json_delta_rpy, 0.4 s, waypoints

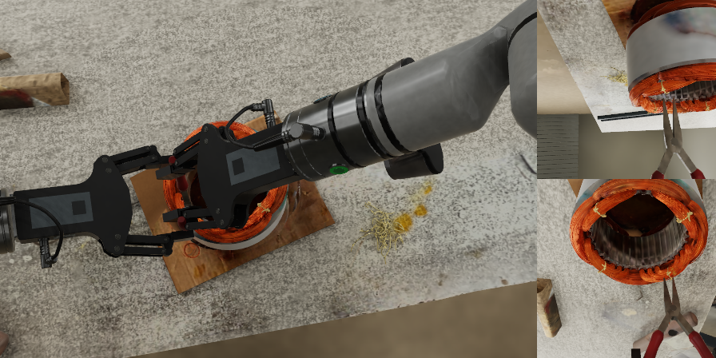R 337 84 233, -6 78 -62, -99 -10 -3, 32. L 337 92 210, 10 -95 -29, 99 10 3, 64. Camera 215 13 777, 23 -2 -97, -8 -100 0

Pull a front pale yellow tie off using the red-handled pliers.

{"right": {"position": {"x": -0.4, "y": -1.3, "z": -3.8}, "rotation": {"roll": 0.1, "pitch": 0.0, "yaw": -0.2}, "grip": 0.62}, "left": {"position": {"x": -1.1, "y": -1.3, "z": -1.9}, "rotation": {"roll": 0.0, "pitch": 0.0, "yaw": -0.1}, "grip": 0.80}}
